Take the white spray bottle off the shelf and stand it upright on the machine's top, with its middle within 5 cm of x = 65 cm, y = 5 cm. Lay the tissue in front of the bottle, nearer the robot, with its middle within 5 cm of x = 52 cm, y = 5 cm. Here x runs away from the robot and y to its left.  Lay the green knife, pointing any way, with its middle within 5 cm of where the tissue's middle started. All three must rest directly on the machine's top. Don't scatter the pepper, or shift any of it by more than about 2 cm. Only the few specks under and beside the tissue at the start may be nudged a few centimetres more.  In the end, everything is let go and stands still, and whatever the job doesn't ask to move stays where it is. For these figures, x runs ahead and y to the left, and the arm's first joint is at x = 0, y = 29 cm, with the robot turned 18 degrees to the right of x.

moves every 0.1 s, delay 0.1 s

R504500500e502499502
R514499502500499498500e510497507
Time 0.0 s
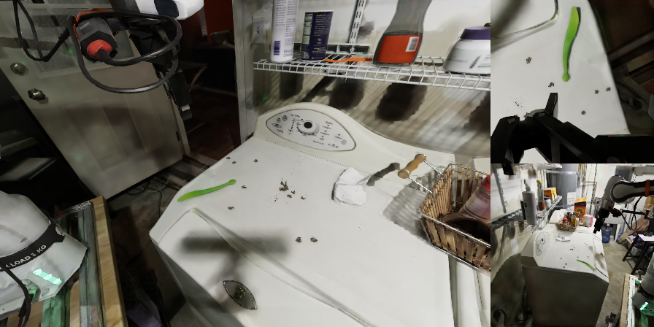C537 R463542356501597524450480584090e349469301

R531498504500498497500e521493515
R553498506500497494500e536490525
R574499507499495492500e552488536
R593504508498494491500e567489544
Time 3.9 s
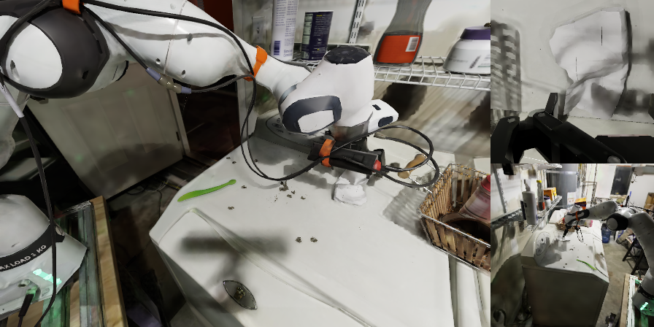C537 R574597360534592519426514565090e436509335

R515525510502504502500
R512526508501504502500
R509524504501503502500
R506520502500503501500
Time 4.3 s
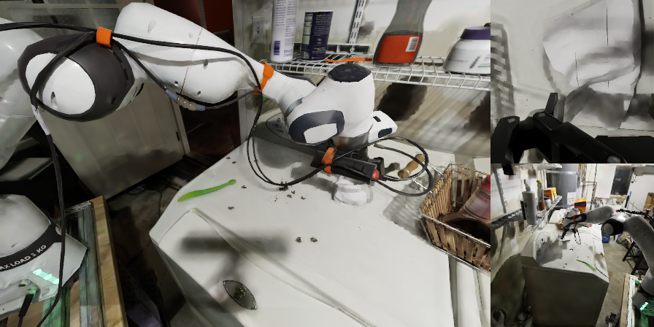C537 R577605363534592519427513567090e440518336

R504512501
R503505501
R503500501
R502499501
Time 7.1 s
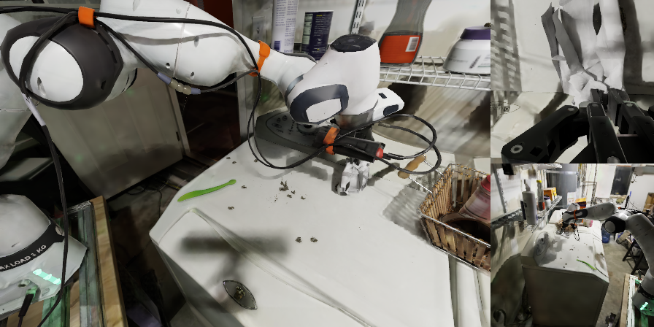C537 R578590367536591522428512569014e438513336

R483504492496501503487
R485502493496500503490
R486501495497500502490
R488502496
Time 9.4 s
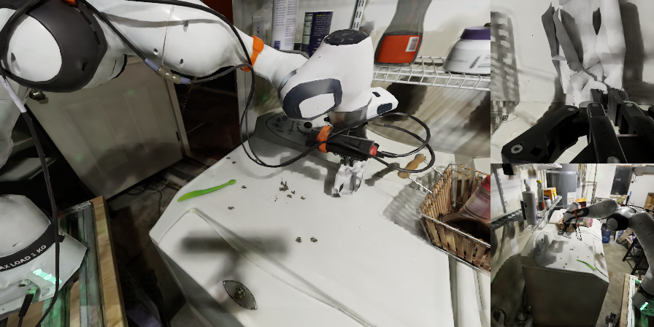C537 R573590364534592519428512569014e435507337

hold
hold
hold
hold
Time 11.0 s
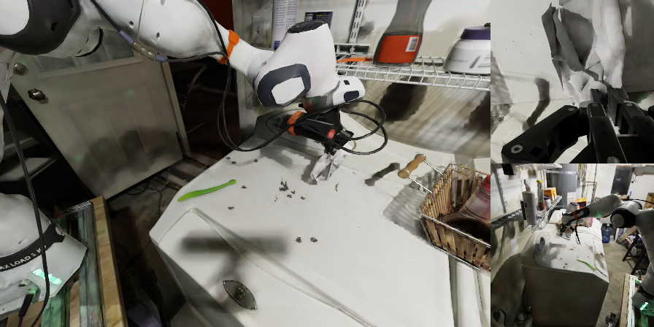C537 R561585373538592513442513581014e424496343

R439491500500515501490
R447492499500512501490
R445494500500512501490
R443495500500513502490
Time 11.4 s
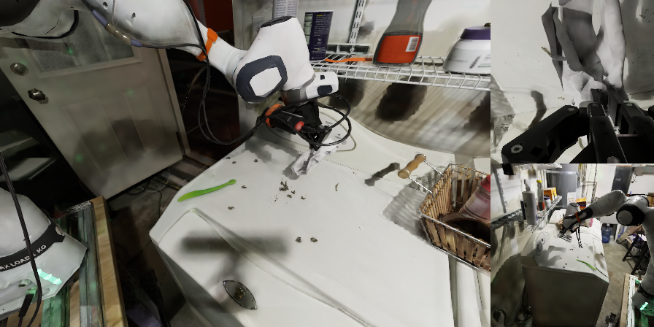C537 R550583377539592507453513587014e415488346

R440495502501515502490
R449496500501512501490
R448497501501512501490
R446498500501513501490
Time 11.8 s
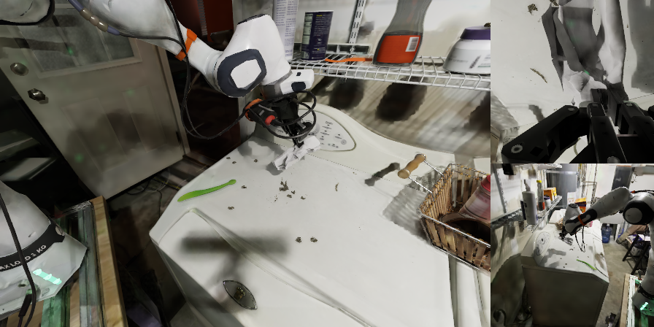C537 R538582380540592502464514592014e407483347

R441499502502515501490
R450499501502511501490
R448499502502511502490
R447499501502513502490
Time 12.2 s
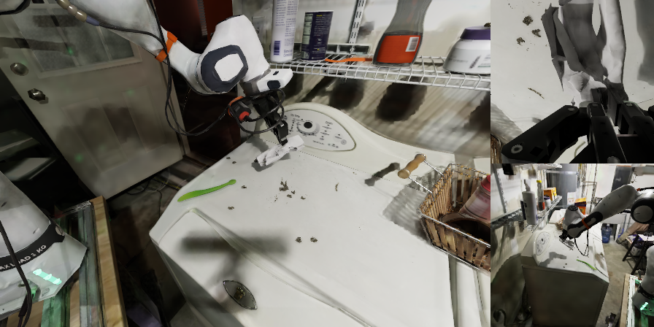C537 R527582384540591497476514596014e400479347

R443499501502515502490
R450499499502512503490
R448502499502512503490
R446505498501514503490
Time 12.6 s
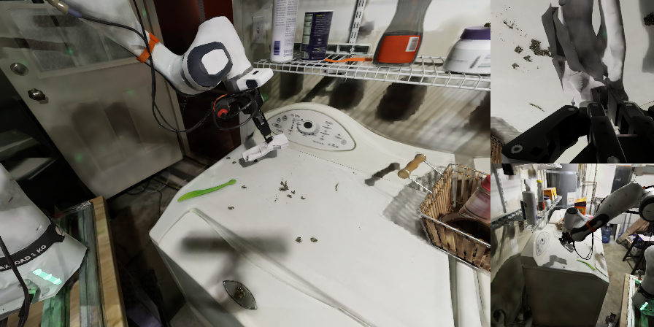C537 R517582388541591493486514598014e394476346

R443507499501516503490
R446518500501513503490
R453529498501510503490
R466525492501507503490
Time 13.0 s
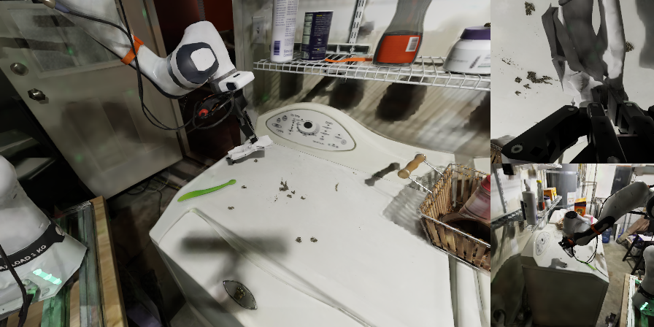C537 R504586392540591488500513599013e390474344

R478529489500504503490
R487530490
R492531491
R494532492
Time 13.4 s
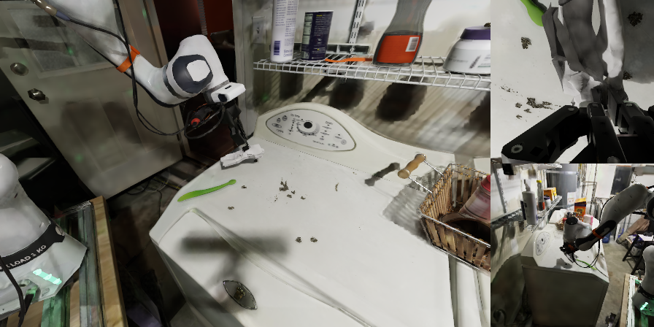C537 R499593392538592487503513599013e390474346

R495529492
R496525493
R495520493502502502490
R495517494502502502490
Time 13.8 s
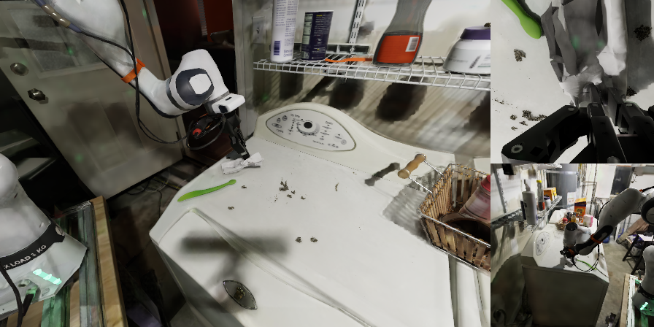C537 R499600391539591486503514599013e391476350

R493515494502502502490
R492517494501502502490
R491519493501502503490
R491521493501502503490
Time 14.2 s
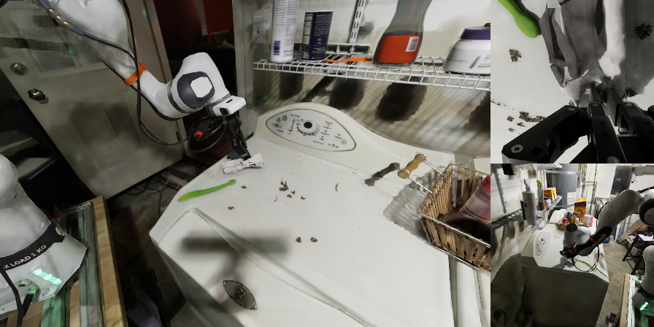C537 R500602391540591487503513599013e392477351

R490520492501503503490
R490517491501503503490
R490515490500503503490
R490514489500503504540
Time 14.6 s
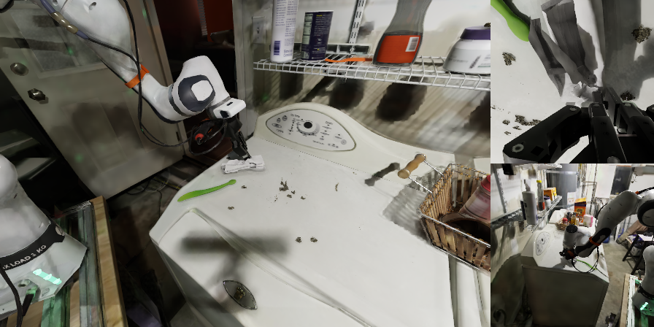C537 R500604392540591488503512599011e392478353

R490514489500503504540
R490514489500502504540
R492510491500501503533
R492509491500501502524
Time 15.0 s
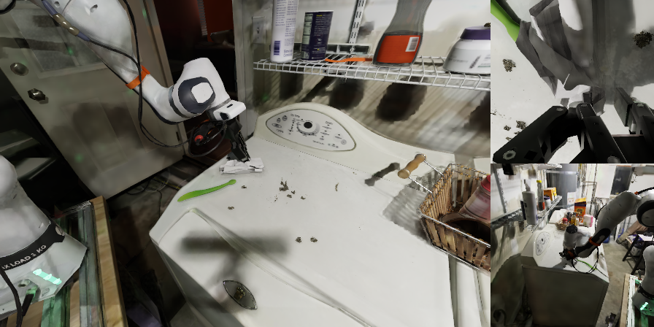C537 R499605392539591487504512599034e393478353

R493507492499500502515
R494506493500500502506
R495504494
R495504495
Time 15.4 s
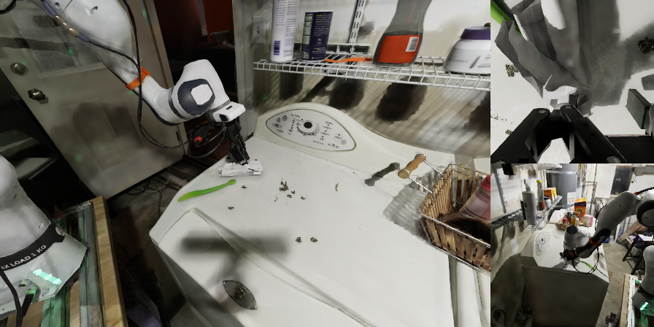C537 R498606391538592487504512599054e393478353

R495504495
R495504495
R495504495
R495503496
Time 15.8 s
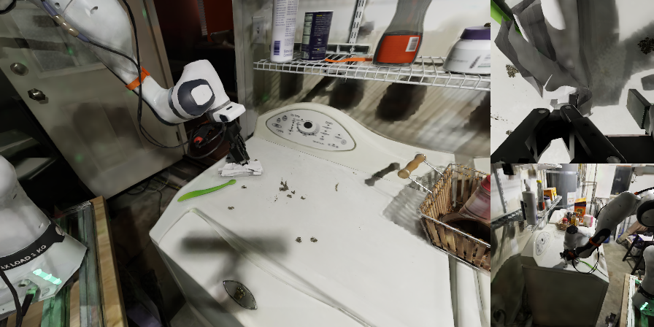C537 R498606391538592487505512599054e393478353

R495503496
R495503496
R495503496
R495503496
R495503496
R495503496
R495503496
R495503496
R495503496
R495503496
R495503496
R495503496
R495503496
R495503496
R495503496
R491494497
R487484498
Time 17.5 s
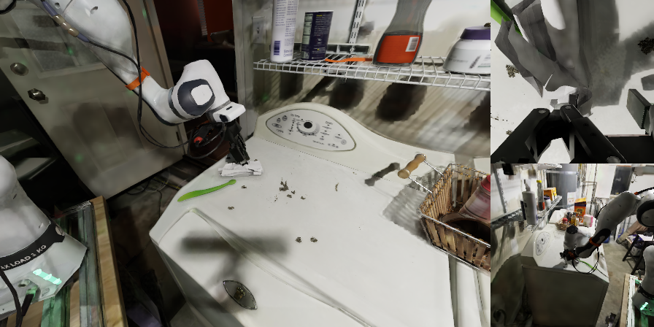C537 R498606391538592487505512599054e393478353

R483474500
R479465500
R477456501
R477451502
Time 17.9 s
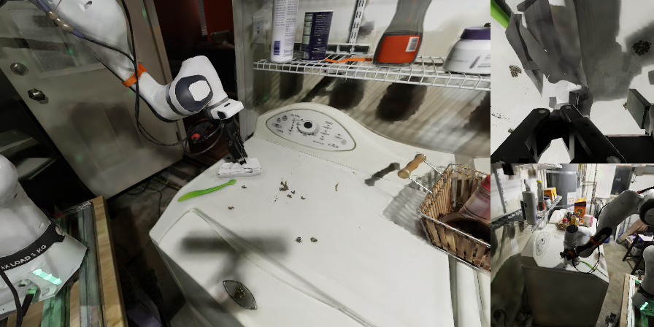C537 R496603391537592487504512599054e391477350

R482460500
R486471498
R491482495
R493487495
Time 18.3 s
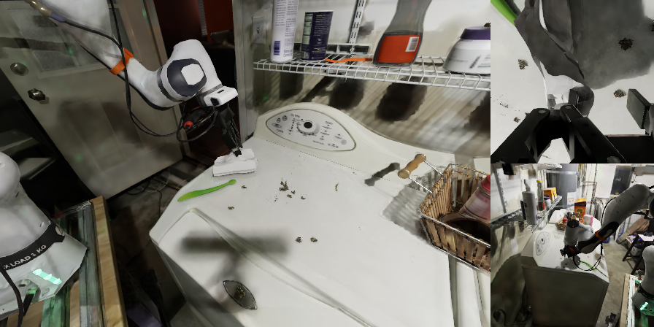C537 R493595393537592488504512599054e388473344

R495489496
R496488497
R496489498
R496491498
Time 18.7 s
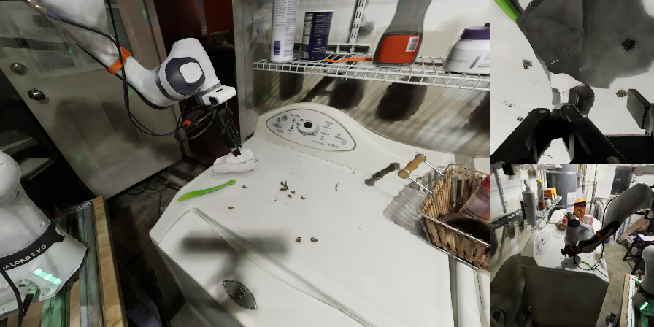C537 R492594392537592487504512599054e387472342

R497495499
R499498499
hold
hold
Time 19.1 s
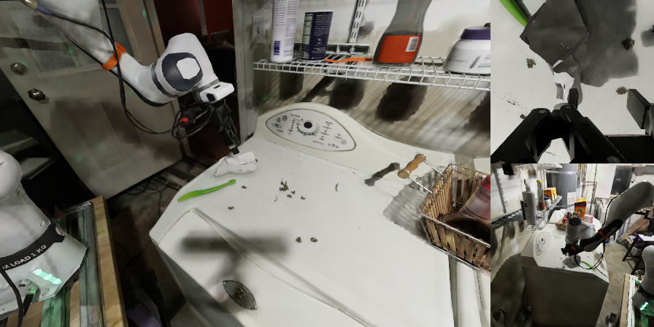C537 R491592391537592488504512599054e386471340

R502502501
R502501501
R502501501
R502501501
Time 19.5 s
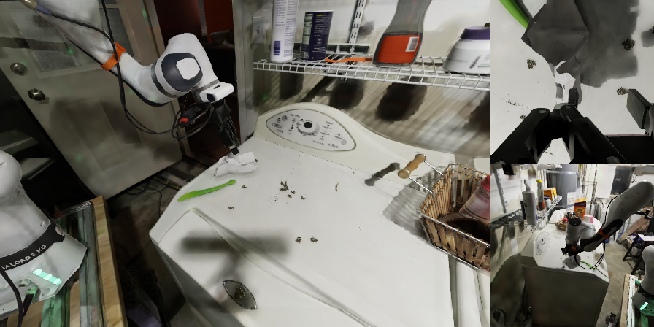C537 R490592391536592488504512599054e386471339

R502501501
R502501501
R502501501
R502501501
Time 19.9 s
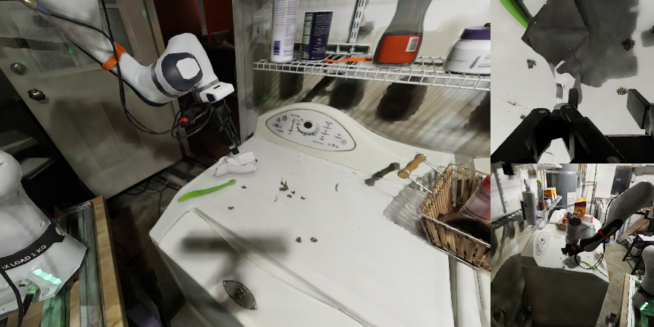C537 R490592391536592488504512599054e386471339

R502501501
R502501501
R502501501
R502500502
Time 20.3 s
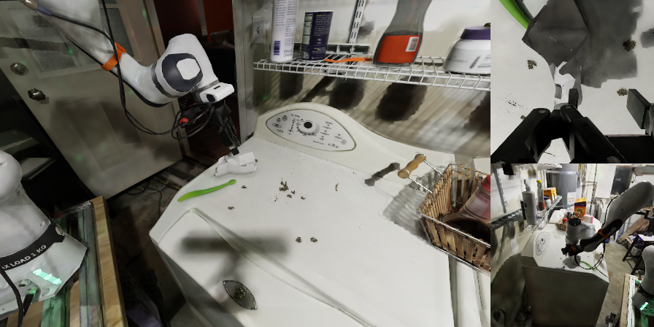C537 R490592391536592487504512599054e386471340

R502499502
R502499502
hold
hold
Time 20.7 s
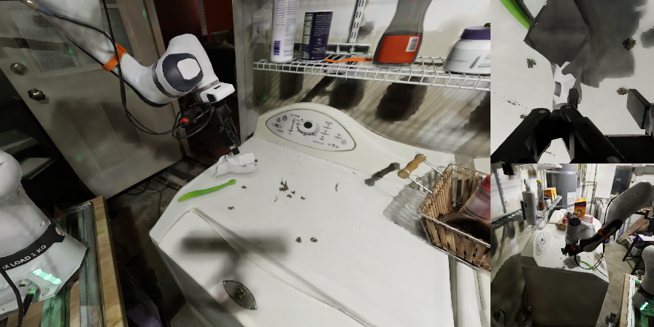C537 R491592391537592487504512599054e387471340

hold
hold
hold
hold
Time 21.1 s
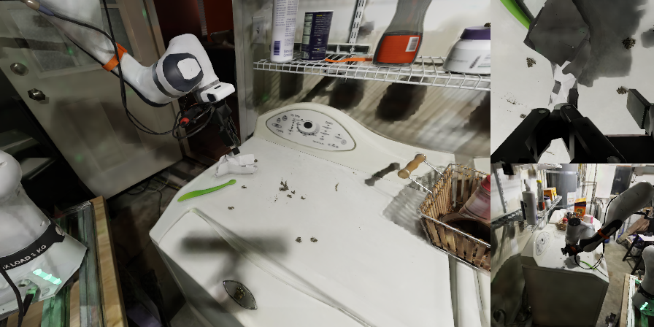C537 R491592392537592487504512599054e387471340

R492488494501496501500
R485477487502492503500
R476474476504488505500
R466475464505485507500
R459479456505484508500
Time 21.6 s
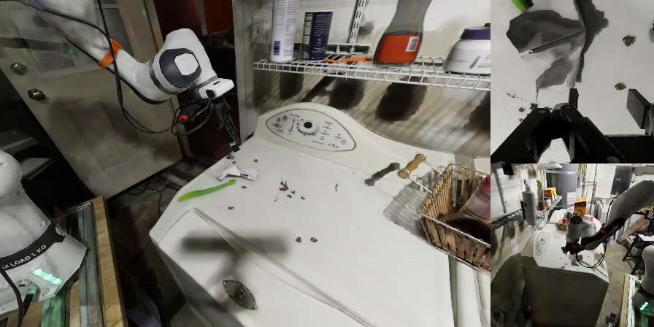C537 R491589391538592489500512599054e386470337

R454486453506483508500
R451491454506483508500
R451495455506483508500
R452503457506484508500
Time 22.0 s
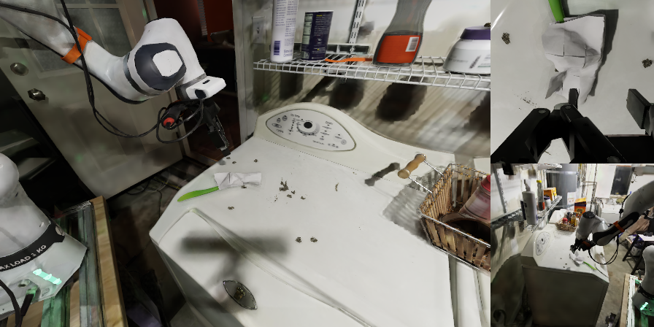C537 R482585378533594497485508599054e381467315

R454509459506484507500
R457513463506485506500
R467510475505488504500
R475513485505492502512
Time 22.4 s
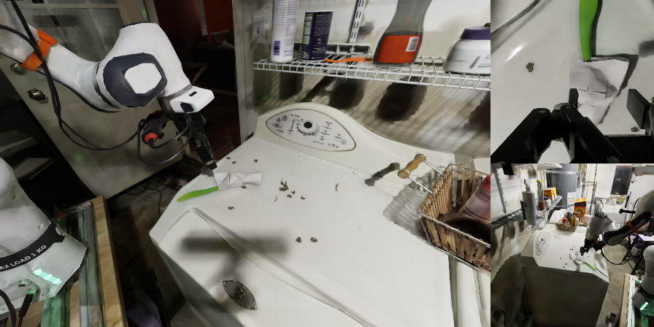C537 R472588367526596503473504596054e376468300

R481515491504494501512
R485519493503495501509
R488518493502496500500
R492517493502497500500
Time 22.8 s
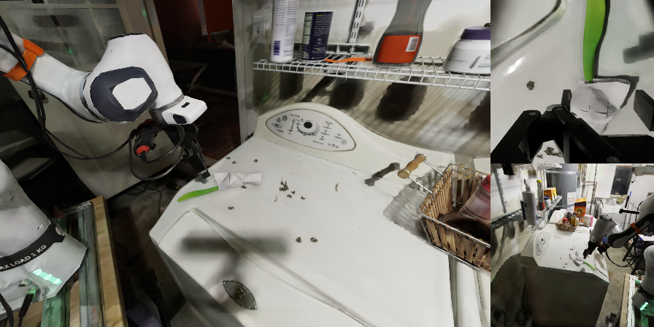C537 R467592364525597507470501595066e374469296

R494515493
R495514493
R496513493
R496512493
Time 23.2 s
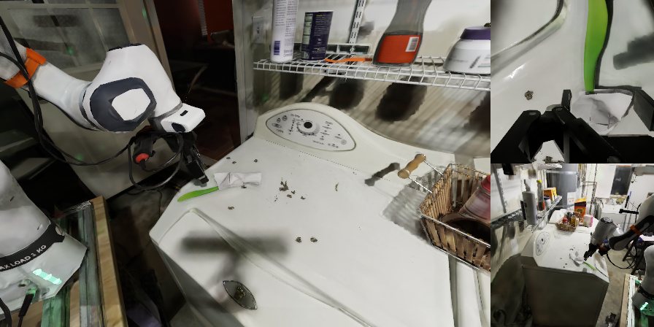C537 R466595363525597508469500595066e375469298

R496512493
R496509494
R496506495
R497504496
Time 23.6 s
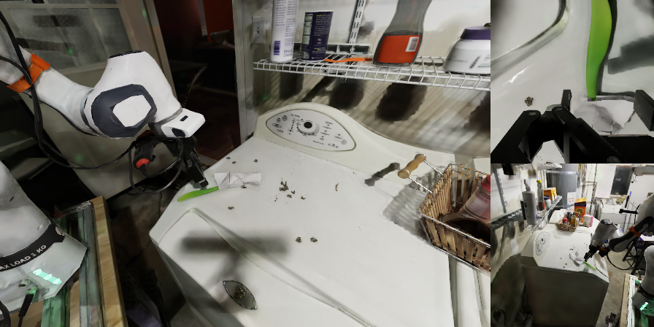C537 R465598363524597507469501595066e376468299

R497503496
R497502496
R497502496
R497502496
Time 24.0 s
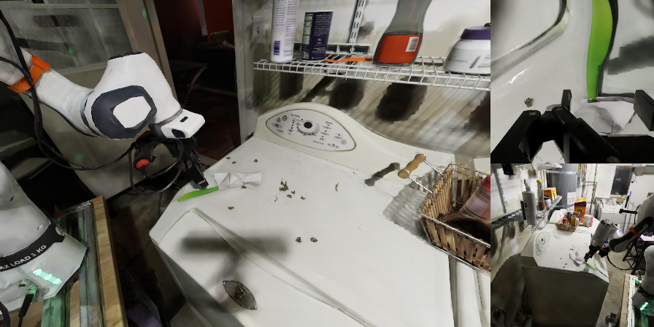C537 R465598362525597508469501595066e376468300

R498501497
hold
hold
R499498501
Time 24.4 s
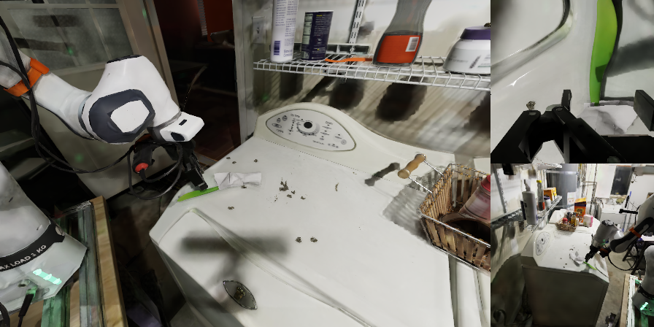C537 R465599361525597508468500595066e376468300

R499498501
R499498501
R499498501
hold
hold
